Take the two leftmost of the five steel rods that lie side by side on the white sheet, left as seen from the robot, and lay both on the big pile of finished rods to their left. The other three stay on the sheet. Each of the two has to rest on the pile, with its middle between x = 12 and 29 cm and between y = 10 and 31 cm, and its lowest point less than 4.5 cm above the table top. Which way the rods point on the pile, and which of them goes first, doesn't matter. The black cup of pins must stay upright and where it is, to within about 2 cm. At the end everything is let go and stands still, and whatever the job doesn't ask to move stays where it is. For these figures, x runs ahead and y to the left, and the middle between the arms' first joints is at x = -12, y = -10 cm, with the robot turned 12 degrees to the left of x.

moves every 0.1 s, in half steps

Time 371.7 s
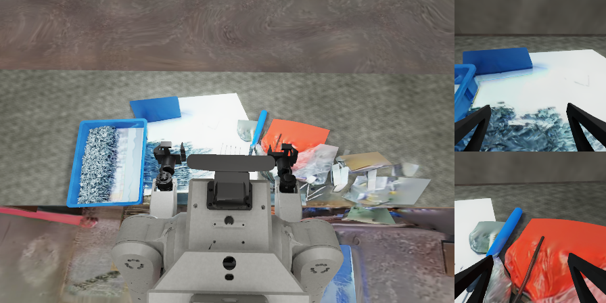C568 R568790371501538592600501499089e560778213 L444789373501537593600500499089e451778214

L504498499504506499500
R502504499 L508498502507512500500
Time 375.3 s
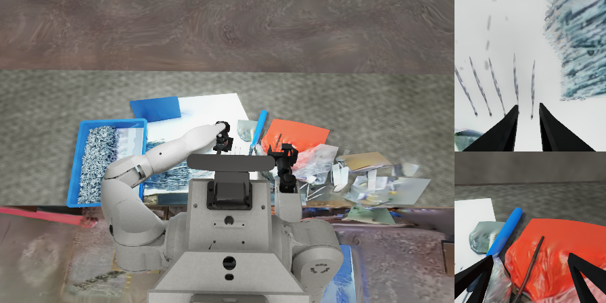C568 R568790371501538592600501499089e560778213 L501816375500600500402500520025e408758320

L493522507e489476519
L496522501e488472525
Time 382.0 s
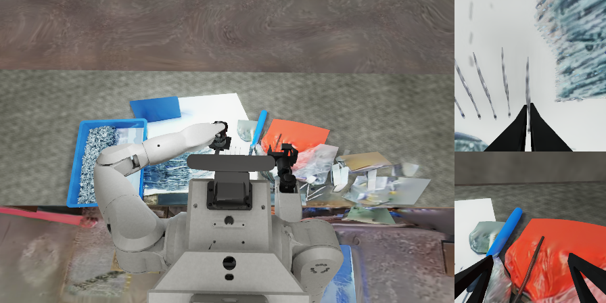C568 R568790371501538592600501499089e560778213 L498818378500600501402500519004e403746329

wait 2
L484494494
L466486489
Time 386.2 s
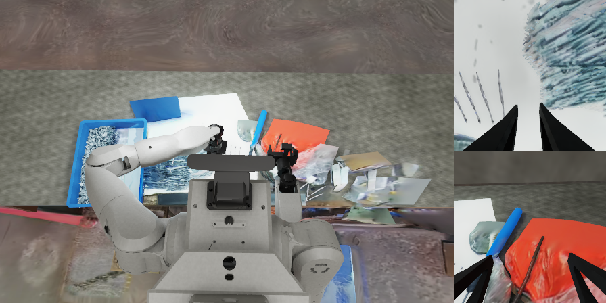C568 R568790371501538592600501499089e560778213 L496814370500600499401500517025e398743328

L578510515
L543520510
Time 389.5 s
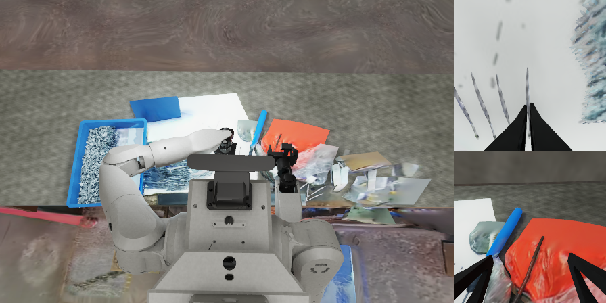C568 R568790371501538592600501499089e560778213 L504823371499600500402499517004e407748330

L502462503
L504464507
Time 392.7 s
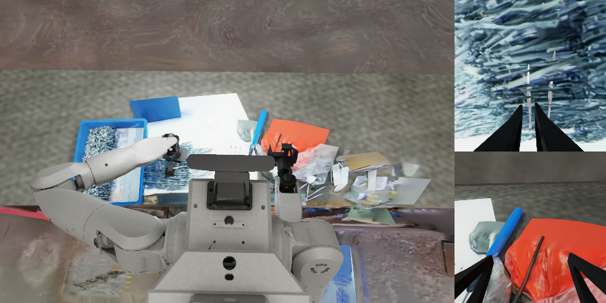C568 R568790371501538592600501499089e560778213 L448817362500600501401500516014e364726302

L501508494
L499506496
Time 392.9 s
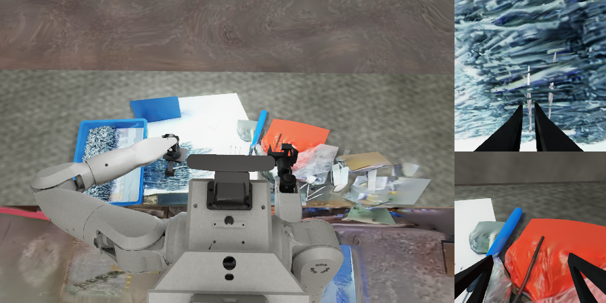C568 R568790371501538592600501499089e560778213 L447817361500600501401500516014e364726302

L501504497
hold
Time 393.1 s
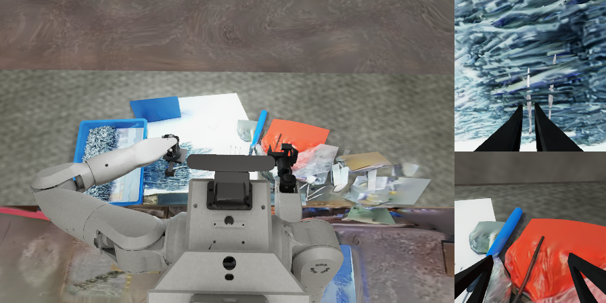C568 R568790371501538592600501499089e560778213 L448817361500600501401500517014e364726302

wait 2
L500494500
L500488500
L498468501500498500511
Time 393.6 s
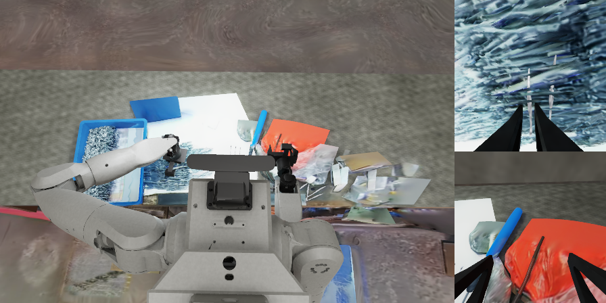C568 R568790371501538592600501499089e560778213 L448817361500600500401500517016e364726302

L498454501500498500511
L499438506501500502521
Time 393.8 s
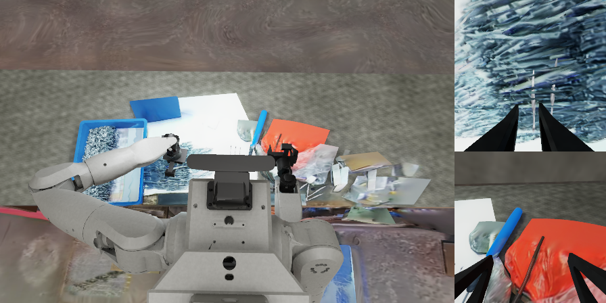C568 R568790371501538592600501499089e560778213 L448813360500600499401500517027e363724302

L495432511503500501516
L498444508502500499508
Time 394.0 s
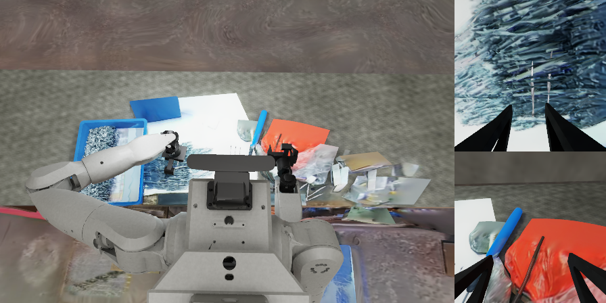C568 R568790371501538592600501499089e560778213 L449807360500600499401501517039e362722302

L494456506
L495476503e494478506
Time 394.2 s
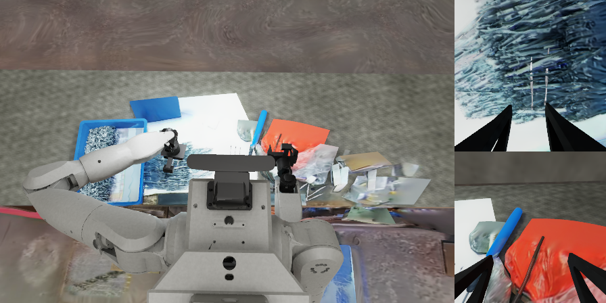C568 R568790371501538592600501499089e560778213 L448804361500600499401500517039e362721302

L497488502e496484505
L499492506
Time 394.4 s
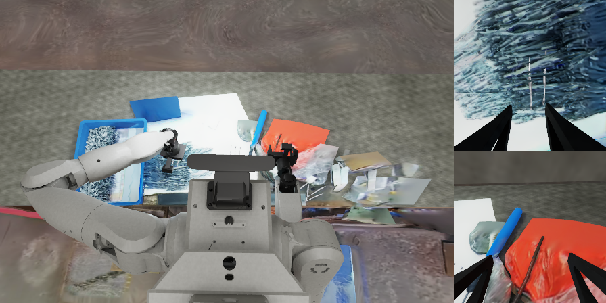C568 R568790371501538592600501499089e560778213 L448803361499600499402500517039e362719303

L499492506
L498496501
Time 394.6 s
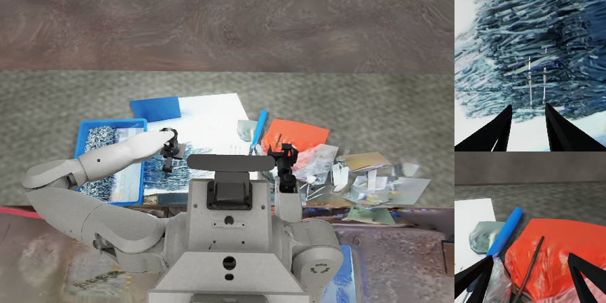C568 R568790371501538592600501499089e560778213 L448803361499600499402500517039e362719303

L498496501
hold
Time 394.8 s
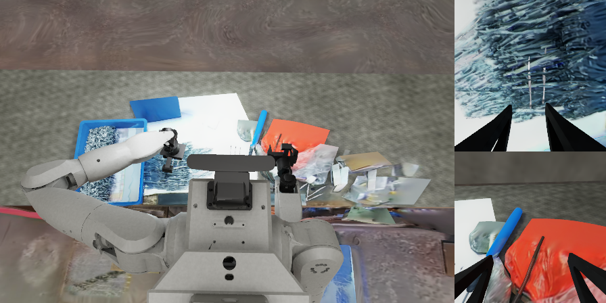C568 R568790371501538592600501499089e560778213 L447803361499600499401500517039e361719302

hold
hold
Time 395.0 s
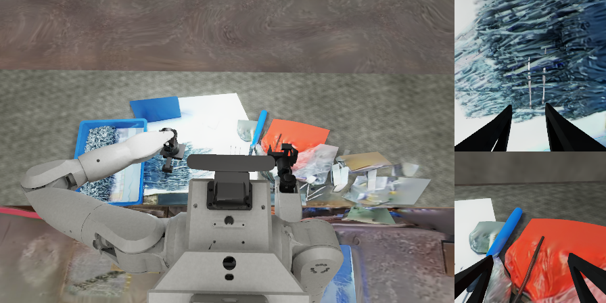C568 R568790371501538592600501499089e560778213 L447803361499600499401500517039e361719302

hold
hold
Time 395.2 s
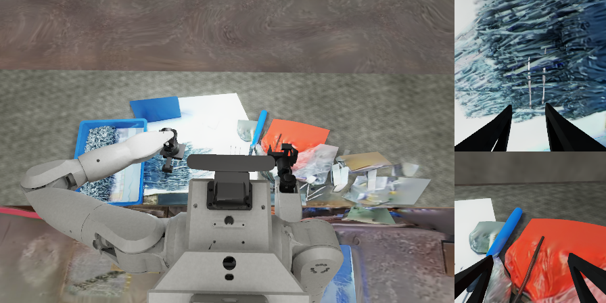C568 R568790371501538592600501499089e560778213 L447803361500600499401500517039e361719302

hold
hold
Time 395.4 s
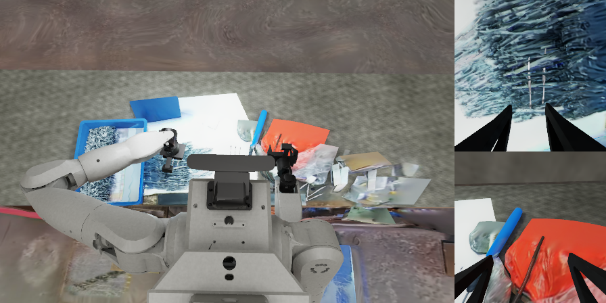C568 R568790371501538592600501499089e560778213 L447803361500600499401500517039e361719302

hold
hold
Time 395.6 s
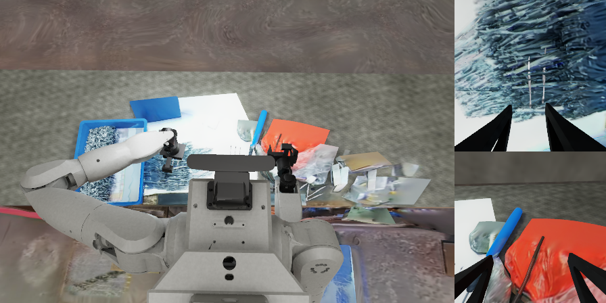C568 R568790371501538592600501499089e560778213 L447803361500600500401500517039e361719302

done
